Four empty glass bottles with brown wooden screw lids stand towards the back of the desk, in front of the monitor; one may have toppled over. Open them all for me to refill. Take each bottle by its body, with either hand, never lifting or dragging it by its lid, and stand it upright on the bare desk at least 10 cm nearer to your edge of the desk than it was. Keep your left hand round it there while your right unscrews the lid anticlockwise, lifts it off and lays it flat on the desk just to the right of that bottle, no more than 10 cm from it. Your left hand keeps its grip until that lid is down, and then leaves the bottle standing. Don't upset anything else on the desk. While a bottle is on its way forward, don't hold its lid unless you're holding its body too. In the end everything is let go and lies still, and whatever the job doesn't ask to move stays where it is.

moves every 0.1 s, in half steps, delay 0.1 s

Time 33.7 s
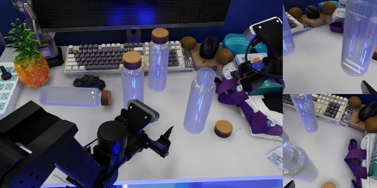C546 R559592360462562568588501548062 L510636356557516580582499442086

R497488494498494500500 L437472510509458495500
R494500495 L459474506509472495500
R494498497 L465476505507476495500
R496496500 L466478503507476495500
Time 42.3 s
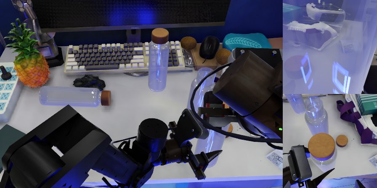C546 R544588323504572569600501494073 L548636337593515533534494406062

R507508511 L510486499509506493490
R507508511 L508492499509504495490
R507508509 L508498499507504495490
R507504507 L506496499504504496490
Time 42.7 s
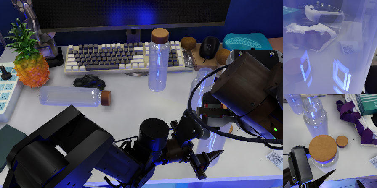C546 R544590324504572570600501493073 L549636338594513532533496406062

R508502505 L504496498
R508500505 L502496496
R508500505 L502496496
R508498503 L502496496
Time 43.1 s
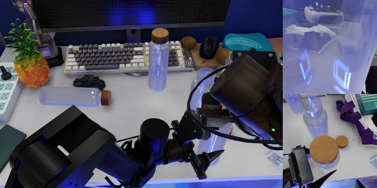C546 R544590324504572570600501493073 L549636338594512532532497405062

R508498503 L502496496
R508498503 L502496496
R508498503 L502496496
R508498503 L502496496
R508498503 L500496498
R508498503 L500496498
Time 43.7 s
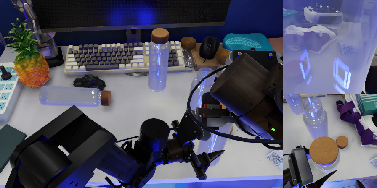C546 R544590325504571570600500493073 L549636337594512531532497405062

R506500503 L500496500
R504500500
hold
hold
